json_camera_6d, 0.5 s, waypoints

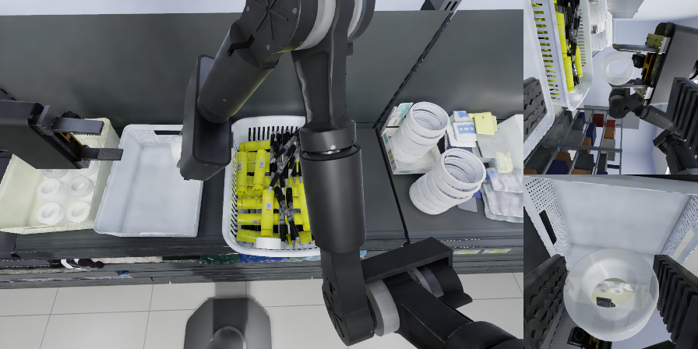R -126 -43 413, -49 28 83, 3 95 -30, 49. L -267 -55 417, 99 3 11, 11 -45 -89, 73. Camera 554, 2 -45 -89
{"right": {"position": [-0.126, -0.043, 0.413], "rotation": [0.871, 0.123, 0.476, 0.029, 0.953, -0.300], "gripper": 0.049}, "left": {"position": [-0.267, -0.055, 0.417], "rotation": [-0.026, -0.894, 0.448, 0.114, -0.448, -0.887], "gripper": 0.073}}

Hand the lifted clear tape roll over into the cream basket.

{"right": {"position": [-0.170, -0.057, 0.412], "rotation": [0.875, 0.168, 0.454, -0.022, 0.951, -0.309], "gripper": 0.037}, "left": {"position": [-0.231, -0.057, 0.419], "rotation": [-0.017, -0.890, 0.456, 0.027, -0.456, -0.890], "gripper": 0.072}}
